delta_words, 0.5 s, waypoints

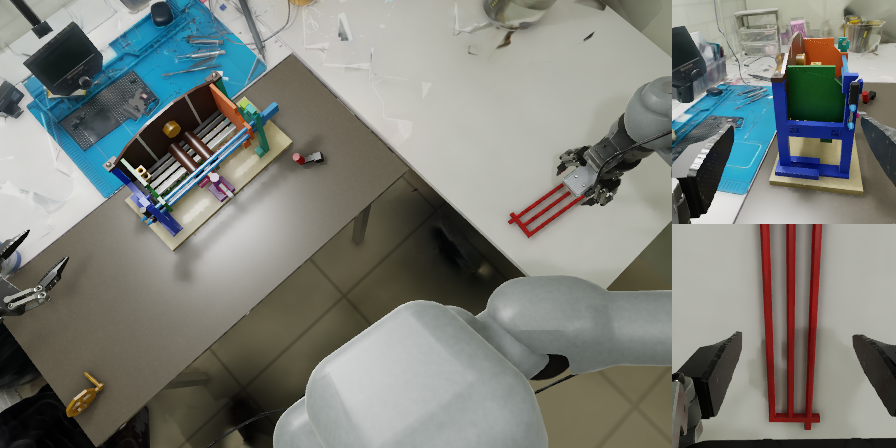R 465 990 344, 0 100 0, -58 0 82, 74. L -482 861 198, 53 17 83, 84 0 -54, 80. Camera 1074, 0 96 26, 100 0 0

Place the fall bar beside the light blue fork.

R right 25 down 45 away 13 tipnear 8 cw 1 tipleft 12 open 10 L right 0 tipaway 0 open 1
